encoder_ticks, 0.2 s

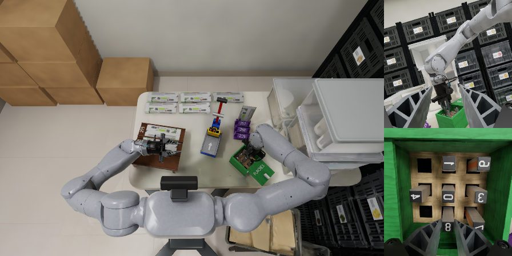R joints 11 -18 -40 -96 -9 -18 59, 353 -374 71, 0 1 -100, 74 68 1, 14. L joints 62 -34 -33 -97 -60 -37 -58, 311 19 271, -8 -97 22, -96 3 -26, 33. Camera -91 -32 1212, 48 -1 -88, -1 -100 1
2177,1846,1591,955,1944,1845,2714,14,2751,1666,1668,940,1368,1631,1383,33

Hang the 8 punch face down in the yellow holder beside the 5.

2195,1857,1596,947,1951,1837,2737,0,2751,1666,1668,940,1368,1631,1383,34
